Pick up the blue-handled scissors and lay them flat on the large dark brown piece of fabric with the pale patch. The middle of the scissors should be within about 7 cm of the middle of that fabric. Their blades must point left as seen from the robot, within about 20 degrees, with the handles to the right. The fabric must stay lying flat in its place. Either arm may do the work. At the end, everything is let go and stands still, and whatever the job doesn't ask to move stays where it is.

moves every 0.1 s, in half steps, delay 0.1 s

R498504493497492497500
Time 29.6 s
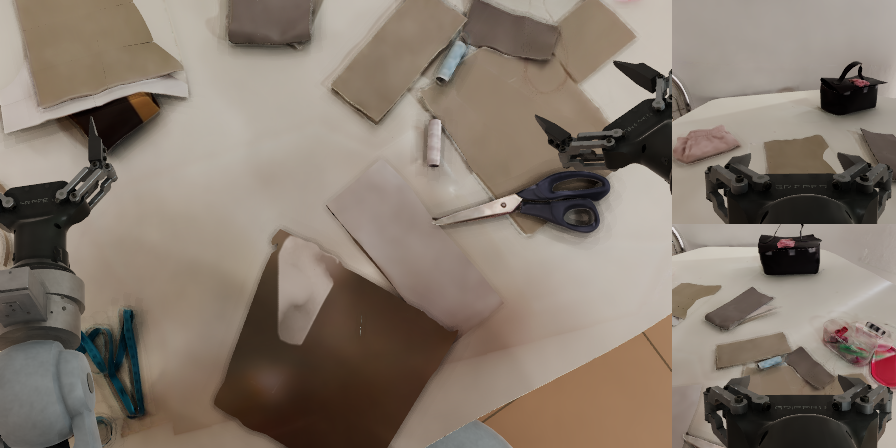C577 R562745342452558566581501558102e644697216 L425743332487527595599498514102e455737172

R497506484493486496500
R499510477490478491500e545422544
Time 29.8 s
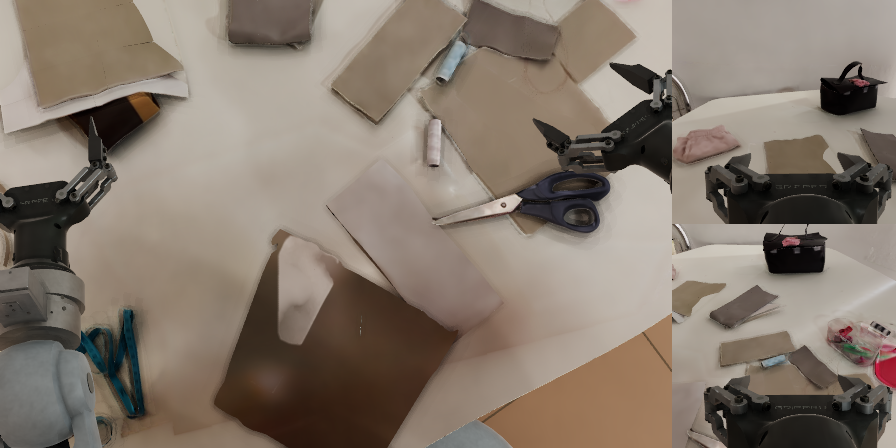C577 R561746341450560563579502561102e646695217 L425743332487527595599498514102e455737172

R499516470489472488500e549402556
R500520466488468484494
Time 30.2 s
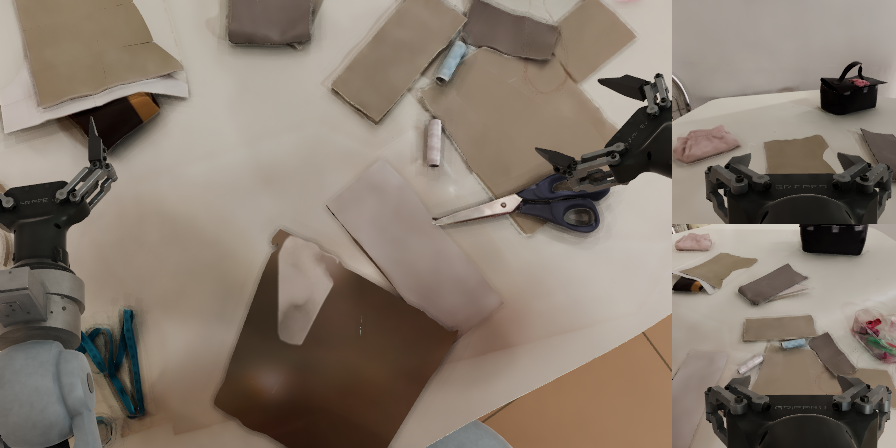C577 R560748335444568547565501576099e653680227 L425743332487527595599498514102e455737172

R499520470490468484490e517426564
R500524468491468482486
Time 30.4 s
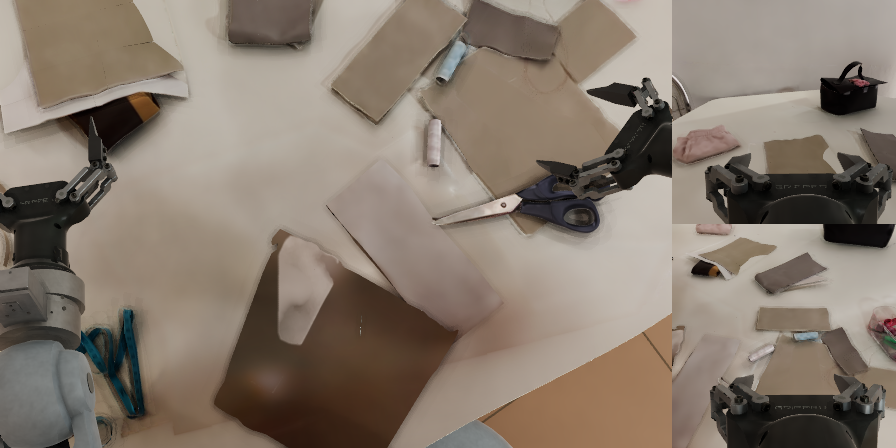C577 R559750332443571541559501581094e655675232 L425743332487527595599498514102e455737172

R498522472493468483491
R497524472492468485487
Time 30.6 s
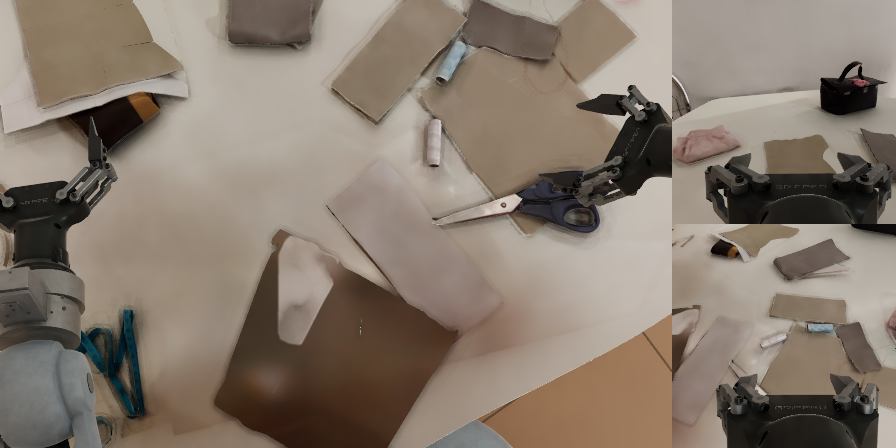C577 R559752329443576531549501587086e656669238 L425743332487527595599498514102e455737172

R498526472495468484491
R500530473495468482486
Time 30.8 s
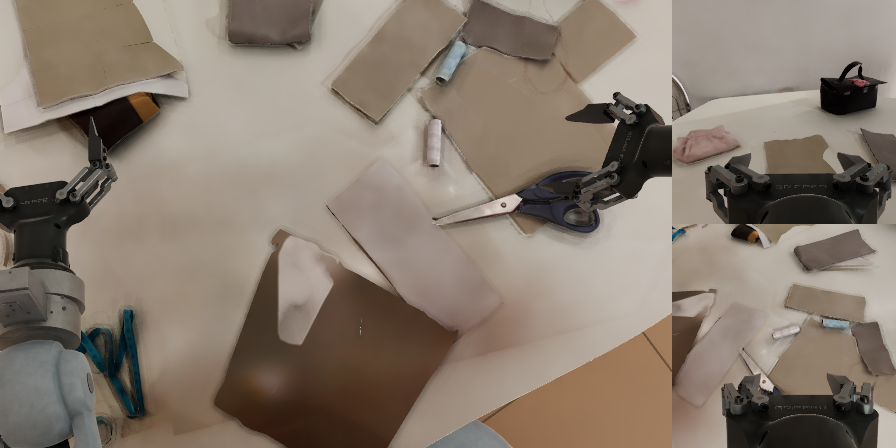C577 R558754325444580521536500593077e655664246 L425743332487527595599498514102e455737172

R498530472495468484490
R499532477495468482488
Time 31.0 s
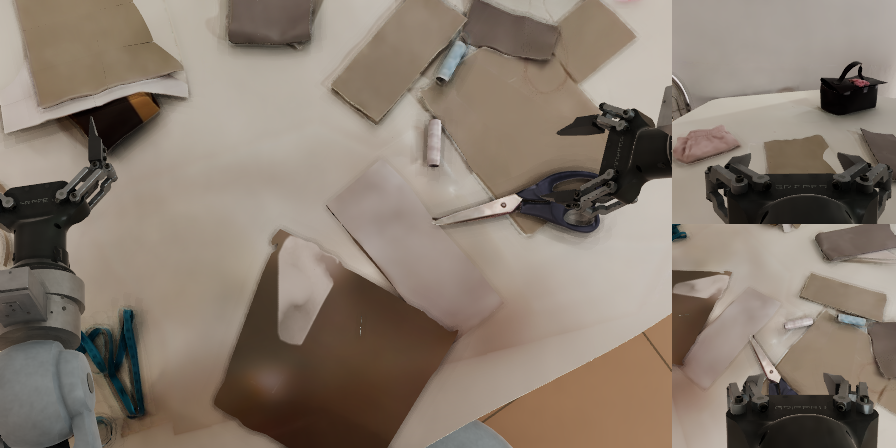C577 R558757323447584513525500597069e654659253 L425743332487527595599498514102e455737172

R500532479497472482493
R500522485497482489500
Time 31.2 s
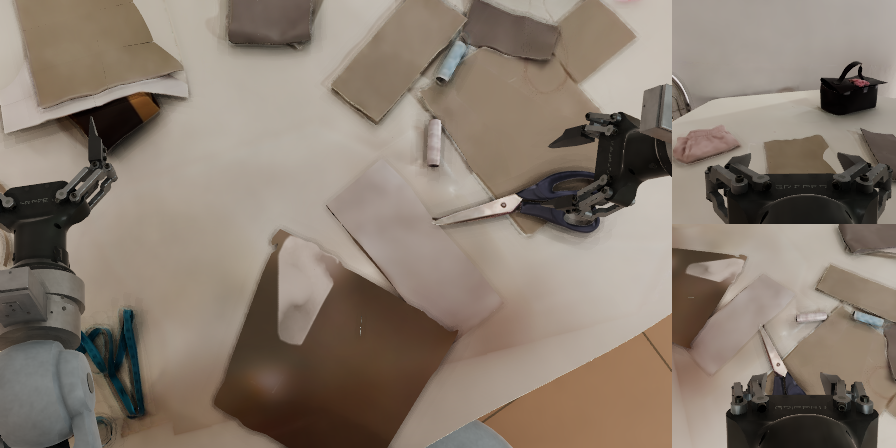C577 R557760321451587507514500599063e652654260 L425743332487527595599498514102e455737172

R502520488499484491500
R502520492499484491500
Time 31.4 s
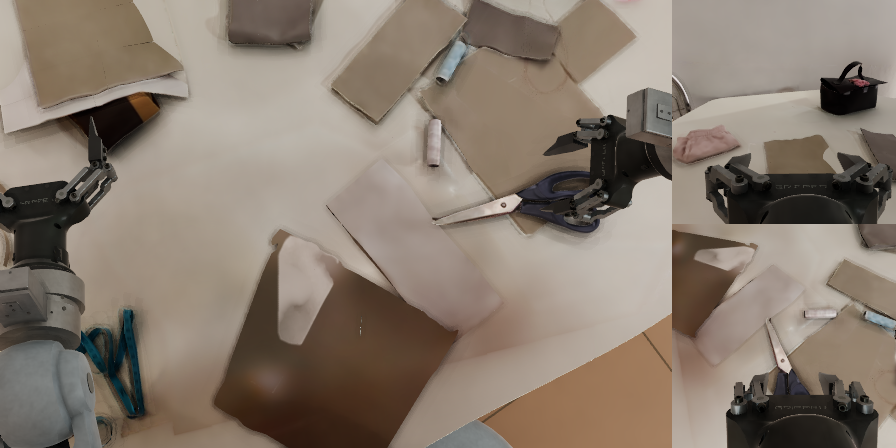C577 R557762320454589504508500600060e650651265 L425743332487527595599498514102e455737172

R501518492499486491500
R502518492499486491500
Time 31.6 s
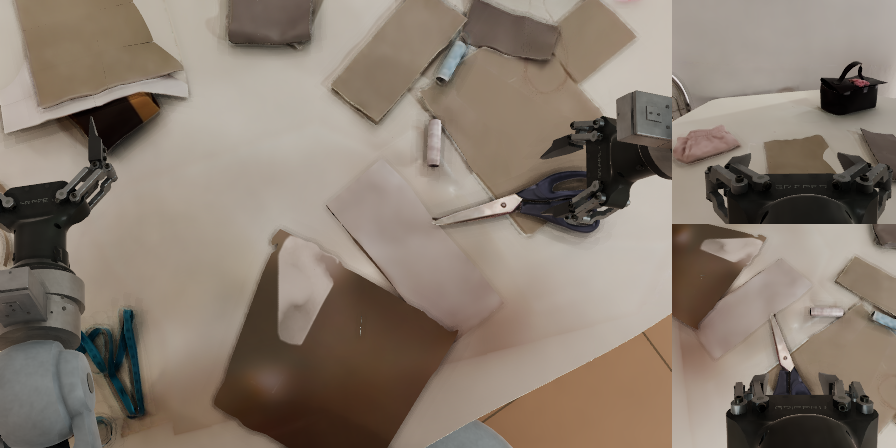C577 R557764319457590501502500600060e648648269 L425743332487527595599498514102e455737172

R502512494499492496500
R501512496499492496500
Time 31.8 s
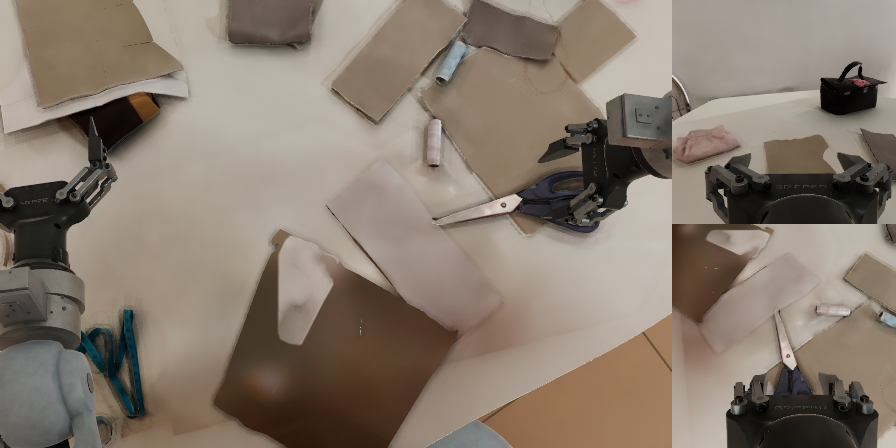C577 R557765318459591499498500600060e647647273 L425743332487527595599498514102e455737172

R501516496500488494500
R503516499500488494500
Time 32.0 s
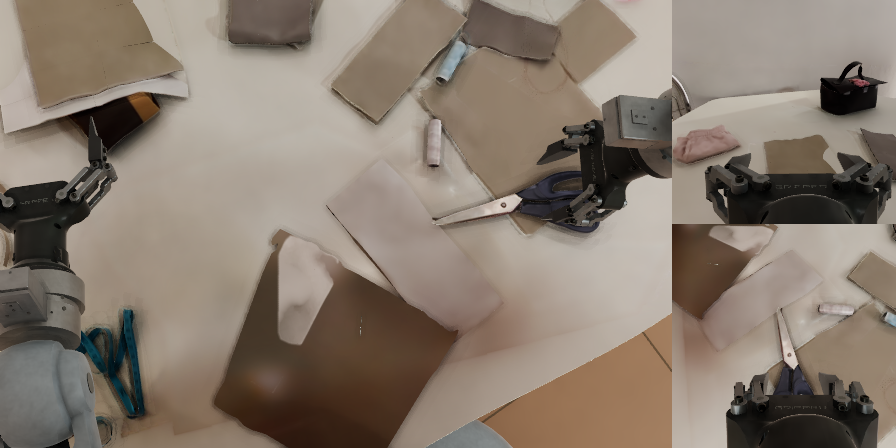C577 R557766318460592498495500600060e646646275 L425743332487527595599498514102e455737172

R503508499501494496500
R503504499
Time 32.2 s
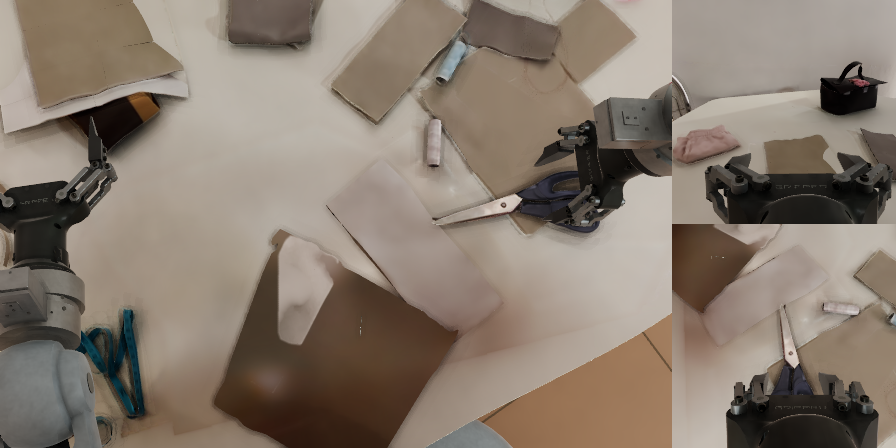C577 R558767318462592497491500600060e644644277 L425743332487527595599498514102e455737172

hold
hold
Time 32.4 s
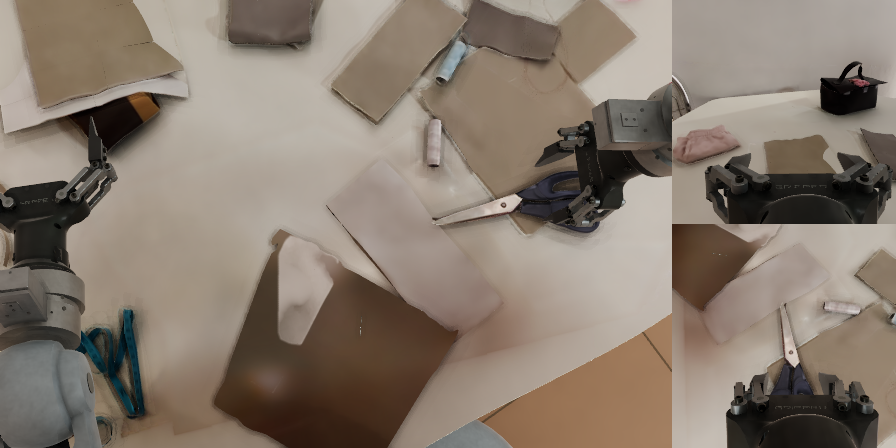C577 R558767318462593497491499600060e644644278 L425743332487527595599498514102e455737172

hold
R496506499
R494512498
R494510498
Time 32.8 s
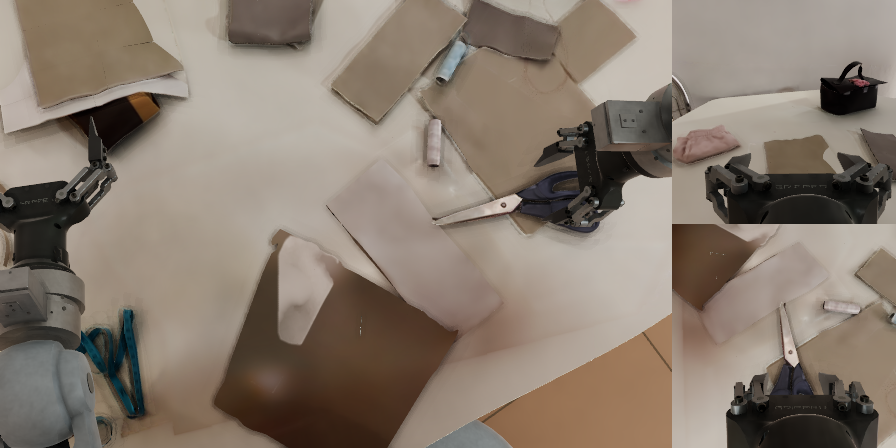C577 R558768318463593497491499600060e644644278 L425743332487527595599498514102e455737172

R497510501498502499500
R497512503
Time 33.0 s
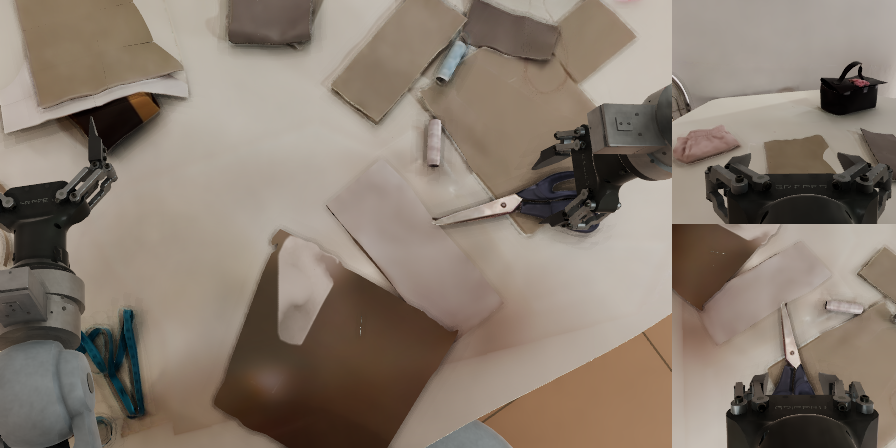C577 R557769318463593497491500600060e643644279 L425743332487527595599498514102e455737172

R497510501
R498510499
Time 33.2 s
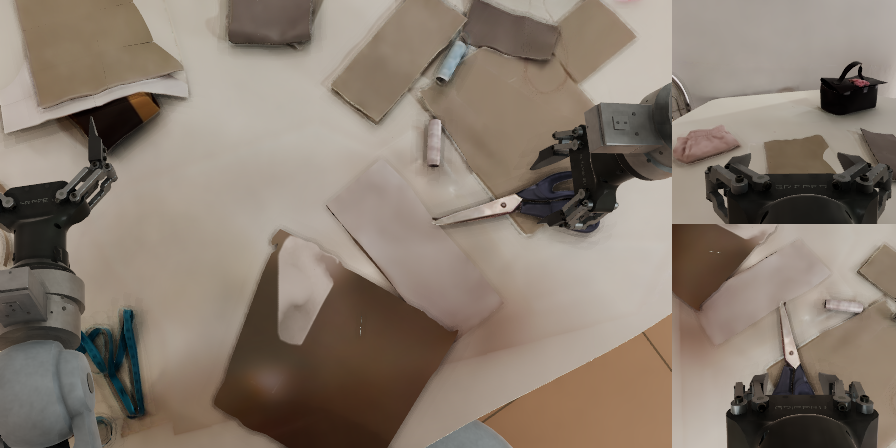C577 R557770318463593497492500600060e642644280 L425743332487527595599498514102e455737172

R497512501
R497512501
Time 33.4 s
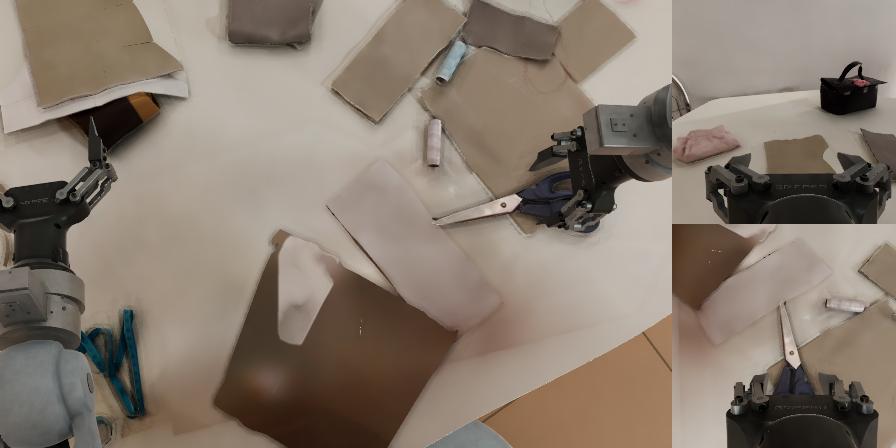C577 R557771318463593497492500600060e642644281 L425743332487527595599498514102e455737172

R497512501
R497512501500502500500
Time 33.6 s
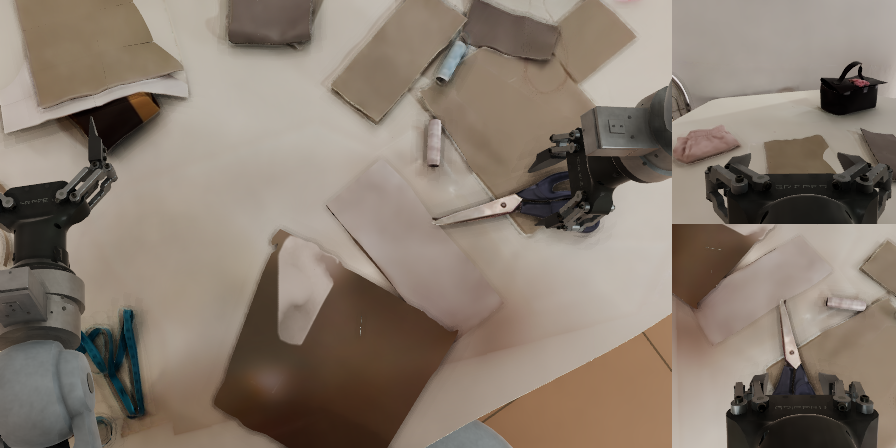C577 R556773318463593497492500600060e641645282 L425743332487527595599498514102e455737172

R500510500
R500510500
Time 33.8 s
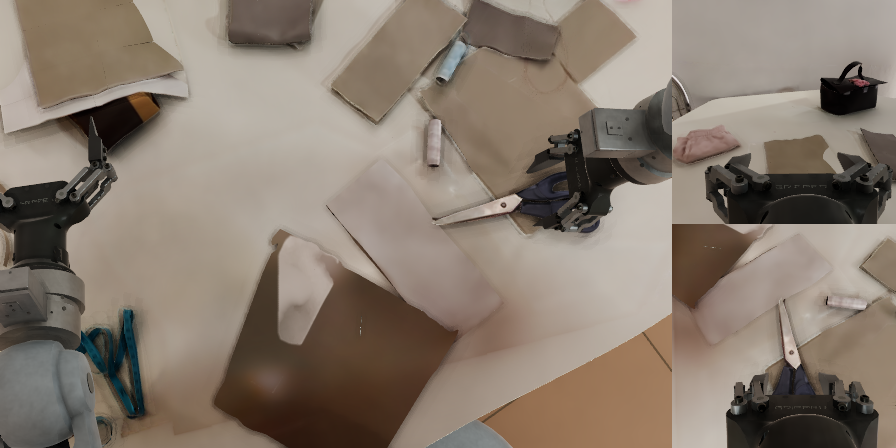C577 R556774318463593497492500600060e640645283 L425743332487527595599498514102e455737172

R499514502
R497512501
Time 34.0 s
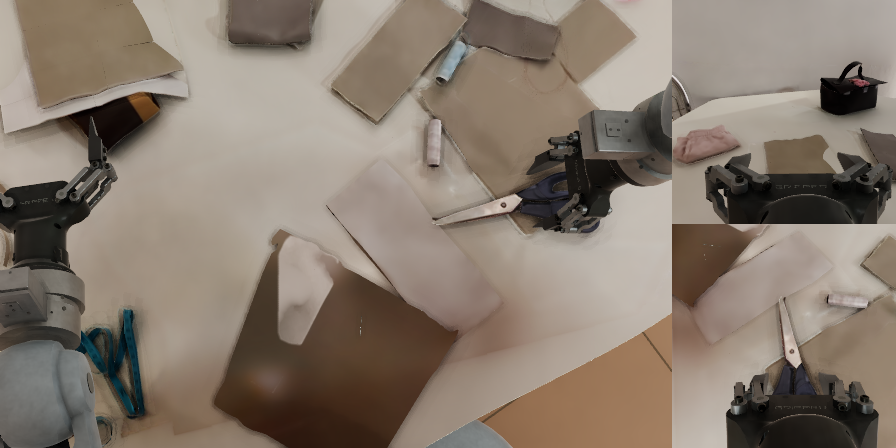C577 R556775318463593497492500600060e640645283 L425743332487527595599498514102e455737172

R500512500
R499512502
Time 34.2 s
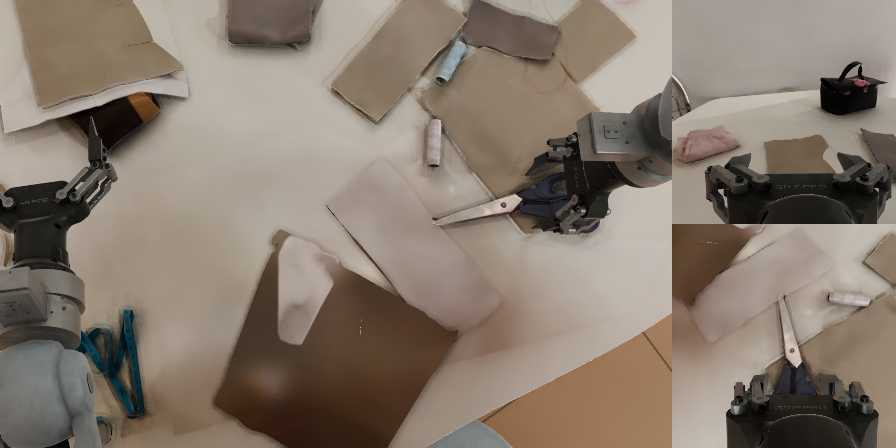C577 R556776318463593497492500600060e639645284 L425743332487527595599498514102e455737172

R499510502
R497506501
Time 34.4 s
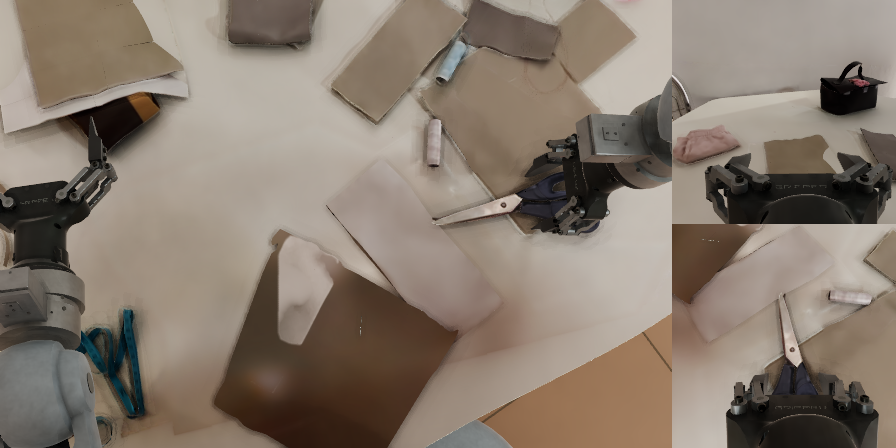C577 R557778318463593497492500600060e639646285 L425743332487527595599498514102e455737172

R497506501
R500506500
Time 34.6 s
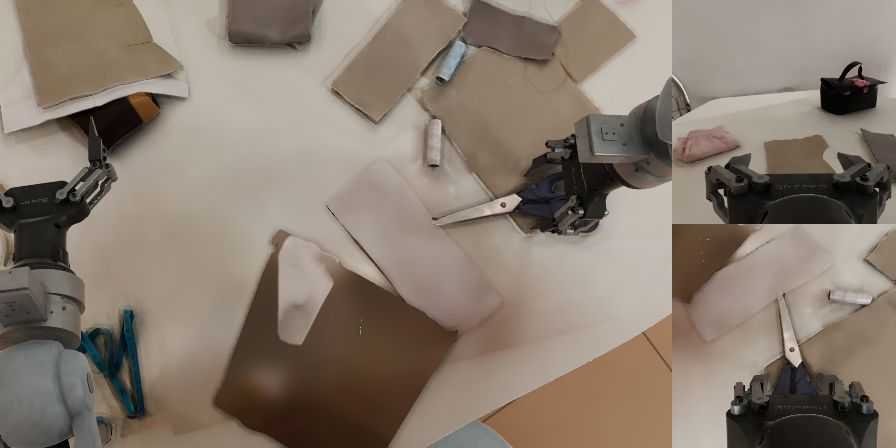C577 R556778318463593497492500600060e639646285 L425743332487527595599498514102e455737172

R500500500
hold
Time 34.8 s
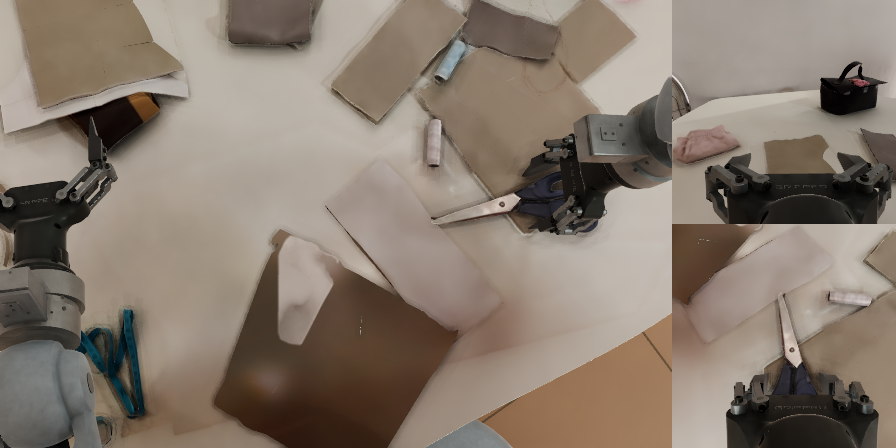C577 R556778318462593497492500600060e639646285 L425743332487527595599498514102e455737172

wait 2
R500498500
R500496500
R500496500500500500460
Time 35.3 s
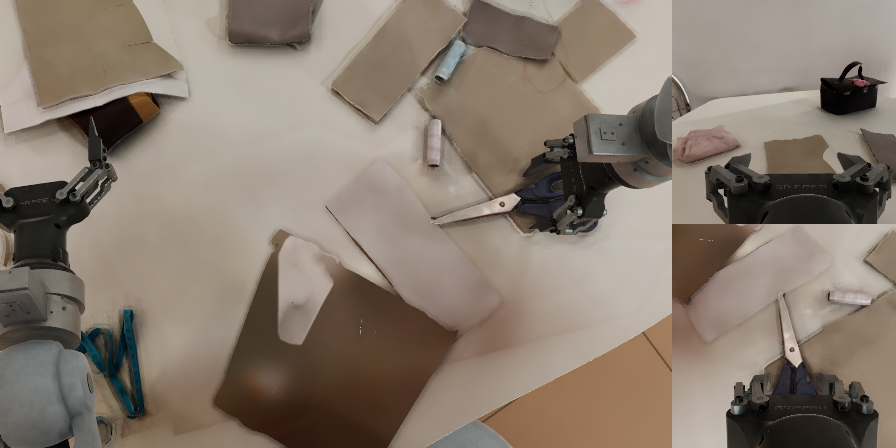C577 R556778318463593497492500600060e639646285 L425743332487527595599498514102e455737172

R498498499501500503460
R500500500499500502460
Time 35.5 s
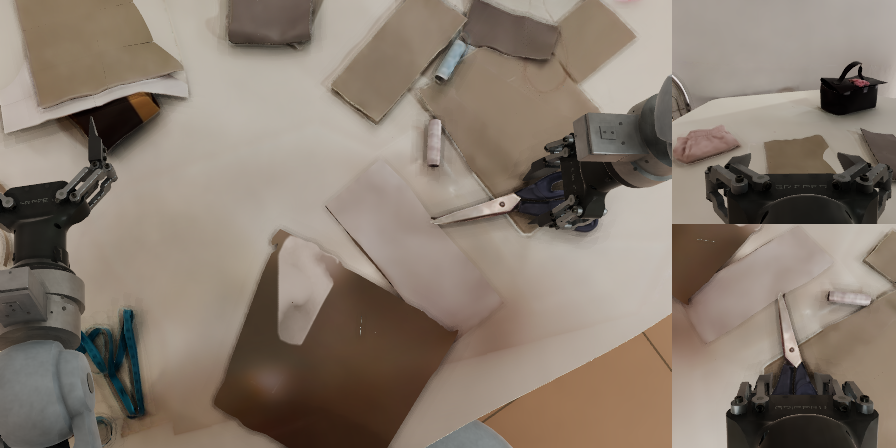C577 R556778318463593497492500600044e639646285 L425743332487527595599498514102e455737172

R500500500500500500461
R500500500500500500461
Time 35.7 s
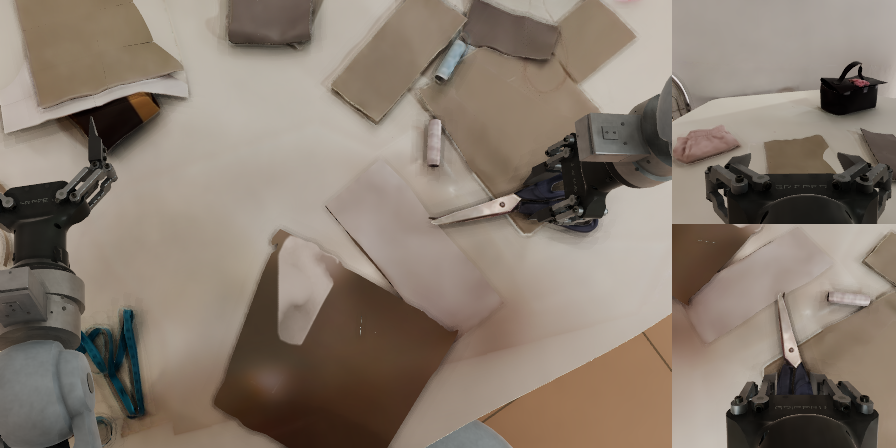C577 R556777318462593497492500600039e639646285 L425743332487527595599498514102e455737172

R500500500500500500462
hold
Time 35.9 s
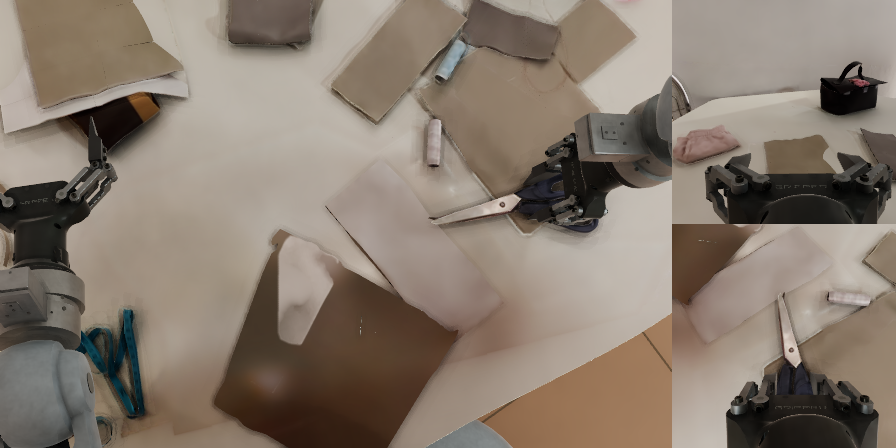C577 R556777318462593497493500600039e639646285 L425743332487527595599498514102e455737172

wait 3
R499482497
R497466497
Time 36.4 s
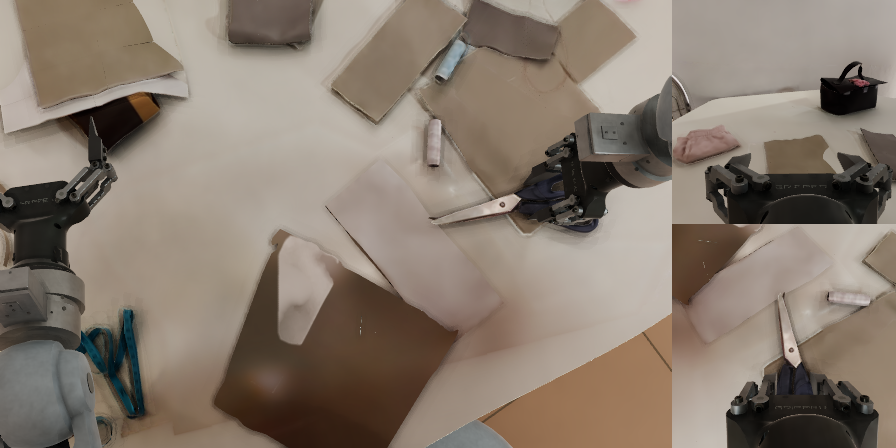C577 R556777318463593497493500600039e639645285 L425743332487527595599498514102e455737172

R479446487
R464434474
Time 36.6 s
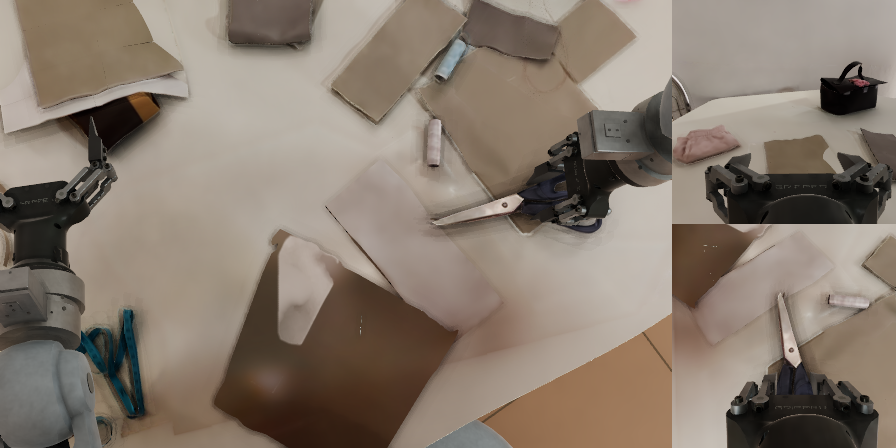C577 R556773317463593497493501600039e641645282 L425743332487527595599498514102e455737172

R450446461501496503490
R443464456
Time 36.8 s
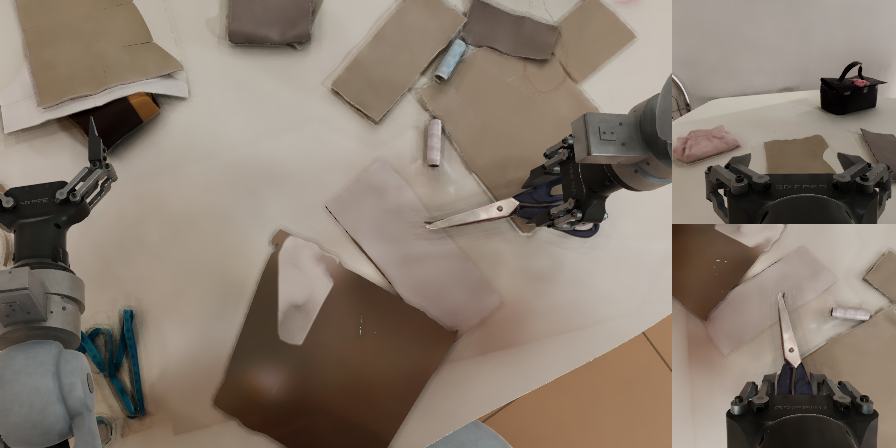C577 R552768314463593497493500600036e642644280 L425743332487527595599498514102e455737172

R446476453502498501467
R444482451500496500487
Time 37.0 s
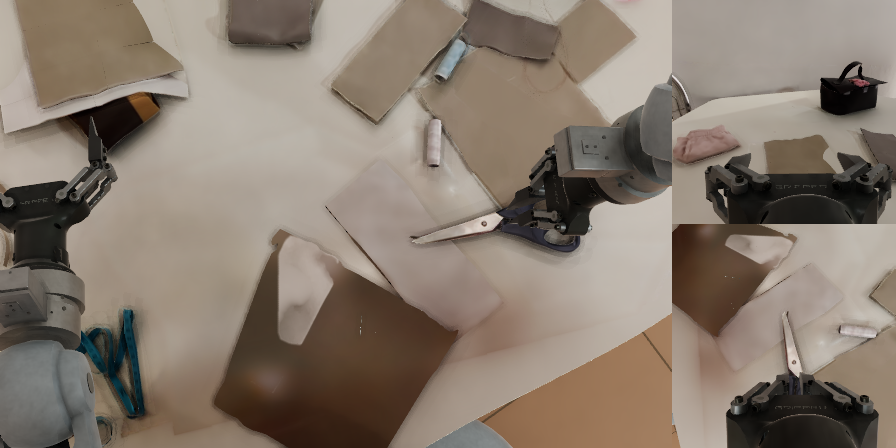C577 R547765310463593497492500600007e642644280 L425743332487527595599498514102e455737172

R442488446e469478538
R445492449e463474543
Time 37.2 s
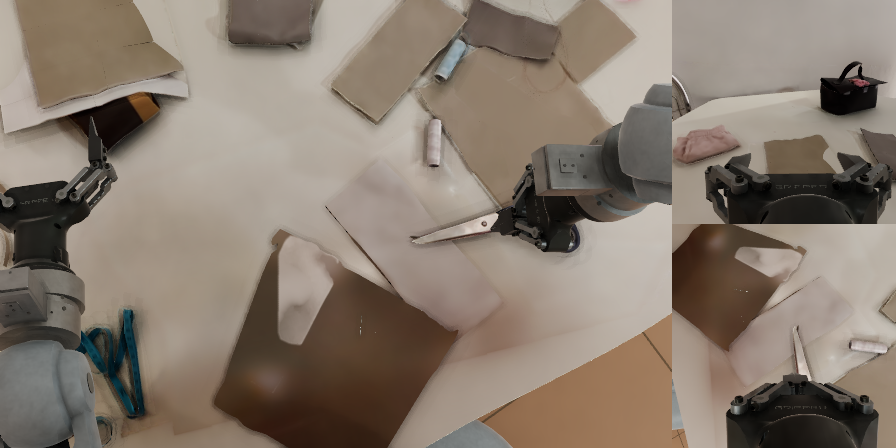C577 R541763305463593497492500600000e640642283 L425743332487527595599498514102e455737172

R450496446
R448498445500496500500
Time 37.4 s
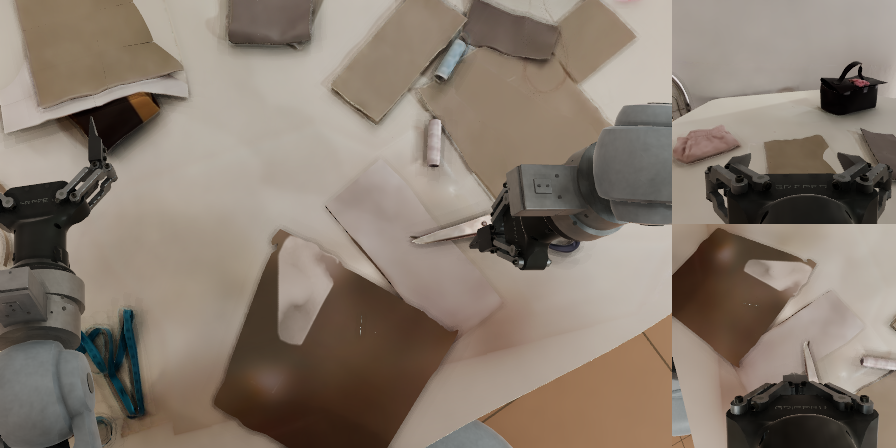C577 R536763301463593497492500600000e636640288 L425743332487527595599498514102e455737172

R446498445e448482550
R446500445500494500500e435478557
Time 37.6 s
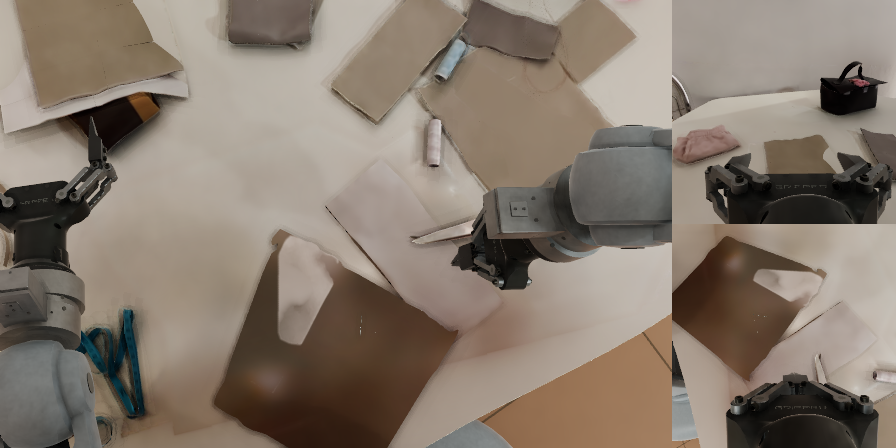C577 R531762295462593497491500600000e632640292 L425743332487527595599498514102e455737172

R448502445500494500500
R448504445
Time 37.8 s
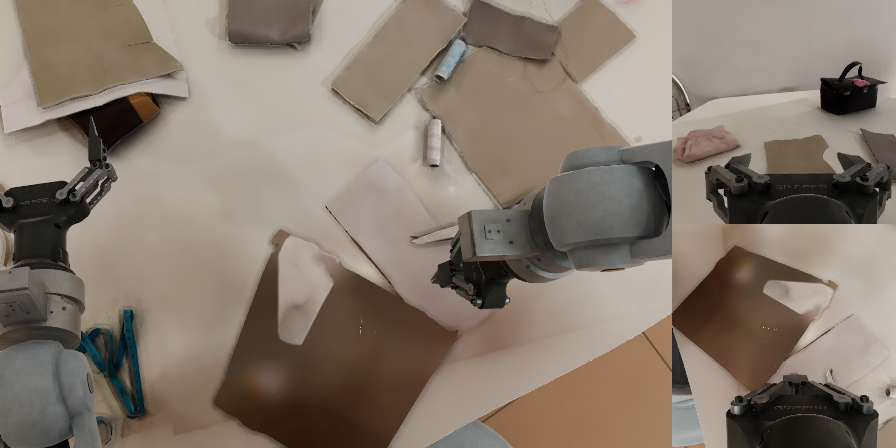C577 R527762292463593497490499600000e627638296 L425743332487527595599498514102e455737172

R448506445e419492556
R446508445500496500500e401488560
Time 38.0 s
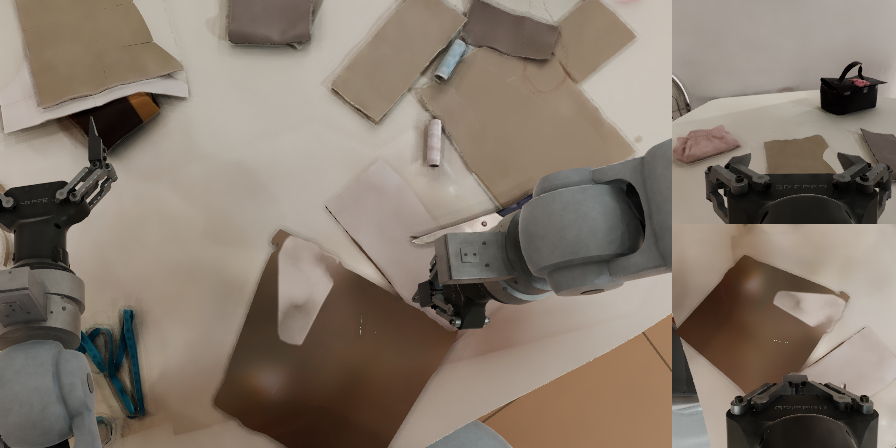C577 R520763286462592496490500600000e619639302 L425743332487527595599498514102e455737172

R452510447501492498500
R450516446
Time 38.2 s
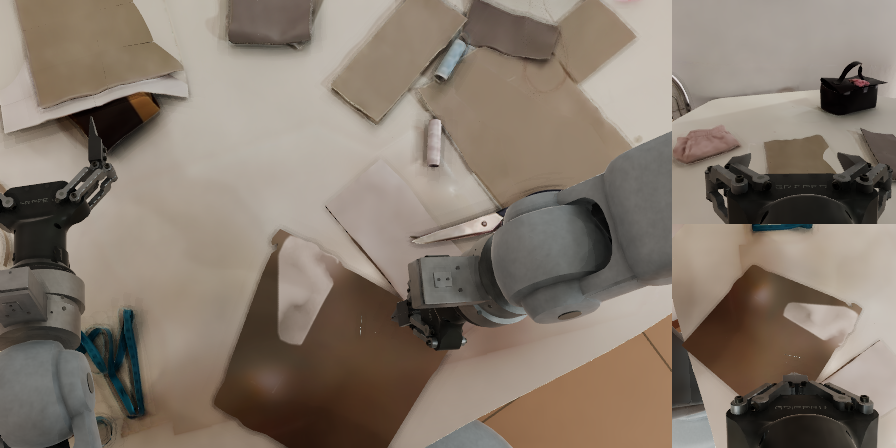C577 R515764281462593496489499599000e610638308 L425743332487527595599498514102e455737172

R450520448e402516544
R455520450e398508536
